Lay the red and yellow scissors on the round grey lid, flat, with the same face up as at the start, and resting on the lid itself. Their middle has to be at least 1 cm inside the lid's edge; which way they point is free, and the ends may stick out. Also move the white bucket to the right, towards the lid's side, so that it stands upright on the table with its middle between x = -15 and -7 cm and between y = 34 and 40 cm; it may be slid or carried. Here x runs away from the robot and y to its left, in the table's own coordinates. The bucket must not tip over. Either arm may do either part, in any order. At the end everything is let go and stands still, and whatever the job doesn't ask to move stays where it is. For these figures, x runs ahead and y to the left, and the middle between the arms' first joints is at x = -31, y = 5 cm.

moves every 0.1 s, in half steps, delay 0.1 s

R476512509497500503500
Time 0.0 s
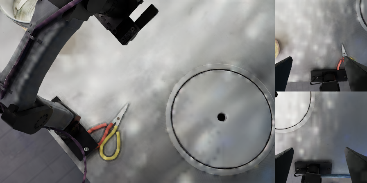C577 R580662230533589532567501426087 L489662328534589529569498428087

R453524517496498504500
R420536526493500507492
R404534530494502503492
R387540535494506503489
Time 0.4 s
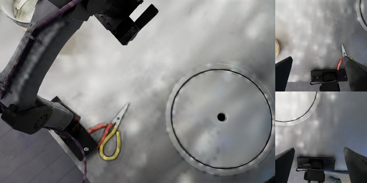C577 R570668234526592528571501430082 L489662328534589529569498428087

R380548539494510506494
R376554541491512508490
R377556542491516508494
R376558544493518507490
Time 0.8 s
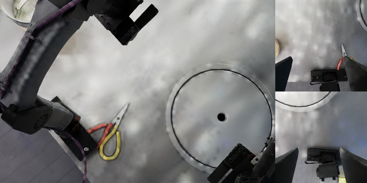C577 R551677240520595522575499434071 L489662328534589529569498428087

R376558546494520508494
R376562549493520510490
R376568552490518510494
R373570552490518510490
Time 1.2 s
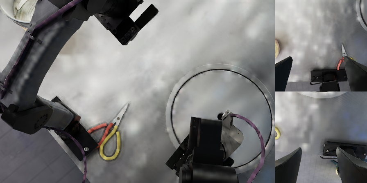C577 R526688248514598514576498435057 L489662328534589529569498428087

R370568552490516510493
R369568550490514512493
R364568549488514514500
R363568550491512517500
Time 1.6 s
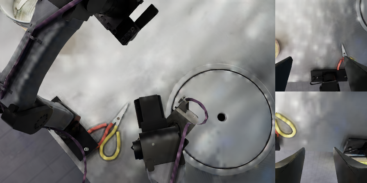C577 R505702255511599504576494435047 L489662328534589529569498428087

R363568556492510518500
R377566551495508518500
R391568545495508518500
R414562535497506514500
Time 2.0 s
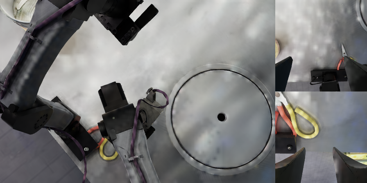C577 R485717262505600497575494435046 L489662328534589529569498428087

R429556529498506513500
R446540524501504510500
R457528522504504507500
R468512516504504504500
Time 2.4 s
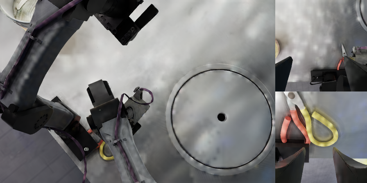C577 R476727265501600494575495434046 L489662328534589529569498428087

R477502511
R483496511
R484496512
R484494512
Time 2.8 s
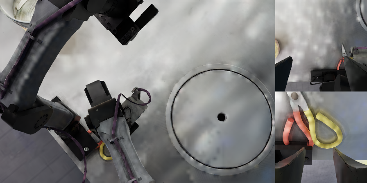C577 R475729265501600494574495433046 L489662328534589529569498428087

R484496512
R486494511
R488496508
R494496506
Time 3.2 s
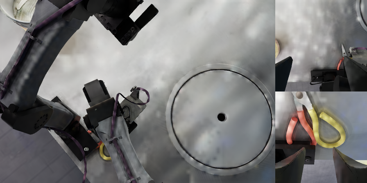C577 R474728266500600495574496432046 L489662328534589529569498428087

R497498503
hold
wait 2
R492512500
R483524497
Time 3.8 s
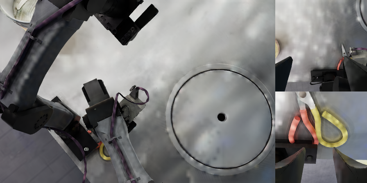C577 R473728267500600496573497432046 L489662328534589529569498428087

R486534494
R496540490
R507542487
R513544479492500497500
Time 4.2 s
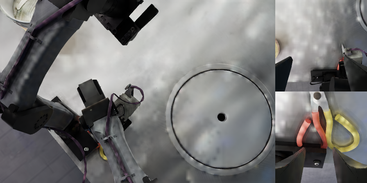C577 R469732269498600499574501433046 L489662328534589529569498428087

R516540476490500496500
R515534478492500497500
R513528479493500496500
R516524479493500496500
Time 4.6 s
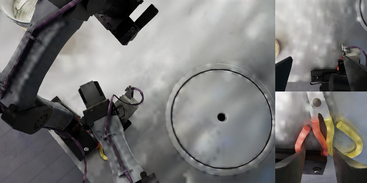C577 R469736269498600499574501433046 L489662328534589529569498428087

R516520479493500496500
R516520479493500496500
R516520479493500496500
R516520479493500496500
R516520479493500496500
R516520479493500496500
R516520479493500496500
R515520478493500496500
R516520479493500496500
R516520479493500496500
R516520479493500496500
R516520479493500496500
R516518479493500496500
R516520479493500496460
R516520479493500496460
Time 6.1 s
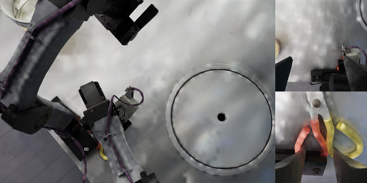C577 R469736268498600498574501433037 L489662328534589529569498428087

R513518485494500497472
R514522486494500494493
R514522486494500494500
R513520488494500494500
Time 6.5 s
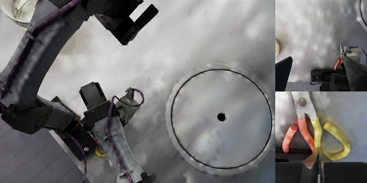C577 R469736268497600498574501433000 L489662328534589529569498428087

R513520488494500494500
R513520488494500494500
R513520488494500494500
R513520488494500494500
R513520488494500494500
R513520488494500494500
R513520488494500494500
R513520488494500494500
R513520488494500494500
R513520488494500494500
R513520488494500494500
R513520488494500494500
R513520488494500494500
R513520488494500494500
R507506493494500494500
R500490500494500494500
R496484504496500496514
R493478510499500496507
R490478515503500497540
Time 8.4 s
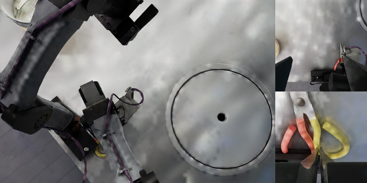C577 R469736267499600495574498433005 L489662328534589529569498428087

R488478520504500499536
R493482515504500499523
R497486511
R497488508
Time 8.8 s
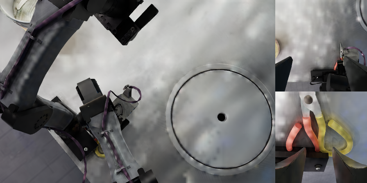C577 R468735269499600495574497433044 L489662328534589529569498428087

R497488508
R497486508
R498484510
R500488508
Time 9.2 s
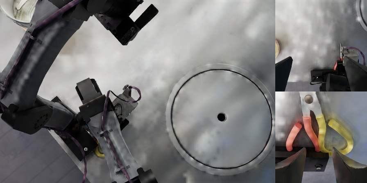C577 R468734269499600495574497433044 L489662328534589529569498428087

R500492506
R501494501
R501496501
R500496500
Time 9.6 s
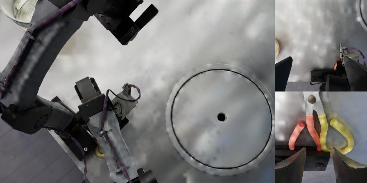C577 R468734270500600496574497433044 L489662328534589529569498428087

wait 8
R501502499
R504510496
R506514494
R509520492
R509522489
R509524489
